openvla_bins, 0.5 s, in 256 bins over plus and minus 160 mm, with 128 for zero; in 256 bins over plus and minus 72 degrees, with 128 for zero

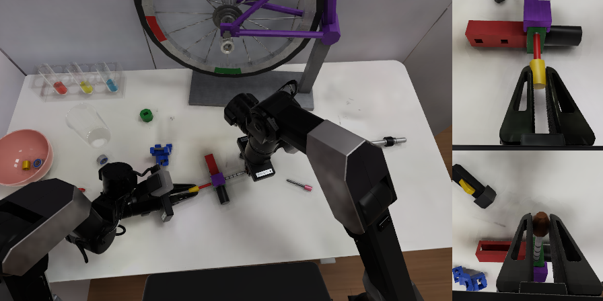R 58 47 700, -12 45 88, 35 85 -39, 14. L -84 97 683, 87 -13 48, 34 85 -39, 14. Camera 696, 0 -42 -91

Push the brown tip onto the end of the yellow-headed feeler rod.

121 130 127 128 128 128 0 128 128 128 128 128 128 0
